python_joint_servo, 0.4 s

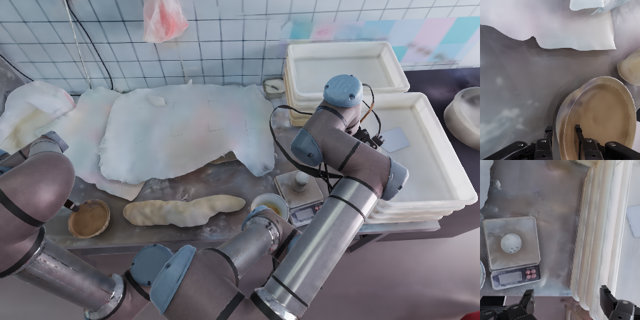R joints 47 -129 119 -93 -102 127, 252 -351 340, 1 -30 -95, 16 -94 30, 74. L joints 134 -69 104 -97 -98 257, 250 602 65, -24 -41 -88, -44 -76 48, 26. Camera -143 -32 1041, 50 -1 -86, -5 -100 -1
right.servo_j([0.821, -2.256, 2.079, -1.620, -1.774, 2.220])
right.gripper.move(0.074)
left.servo_j([2.338, -1.197, 1.808, -1.693, -1.711, 4.479])
left.gripper.move(0.026)

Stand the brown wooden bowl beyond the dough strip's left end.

left.servo_j([2.346, -1.200, 1.721, -1.604, -1.708, 4.487])
left.gripper.move(0.027)
